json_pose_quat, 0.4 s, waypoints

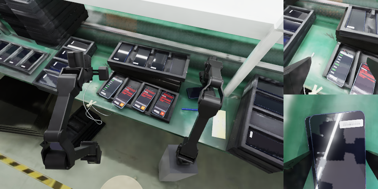R 387 -407 48, 2 -20 -98, -100 1 -3, 74. L 356 226 277, 77 -1 -64, -1 -100 -1, 86. Camera -149 -35 866, 53 2 -85, 1 -100 -2
{"right": {"position": [0.387, -0.407, 0.048], "rotation": [0.062, 0.698, -0.709, 0.080], "gripper": 0.074}, "left": {"position": [0.356, 0.226, 0.277], "rotation": [0.000, -0.905, 0.008, -0.424], "gripper": 0.086}}

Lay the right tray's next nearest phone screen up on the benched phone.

{"right": {"position": [0.405, -0.412, 0.036], "rotation": [0.060, 0.698, -0.709, 0.081], "gripper": 0.059}, "left": {"rotation": [0.000, -0.905, 0.008, -0.425]}}
